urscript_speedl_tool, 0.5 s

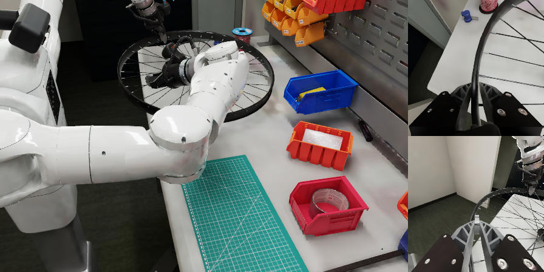R -151 489 934, -72 40 57, 61 -3 79, 8. L -170 548 1388, 28 90 33, 53 14 -84, 11. Camera 653, 0 60 80, 100 0 0

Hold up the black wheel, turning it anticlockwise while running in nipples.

speedl(in_tool([0.000, 0.000, 0.000, 0.00, 0.00, 0.00]), a=5) # right
rq_move(255) # right
speedl(in_tool([-0.019, -0.009, 0.043, -0.17, 0.00, -0.06]), a=5) # left
rq_move(255) # left
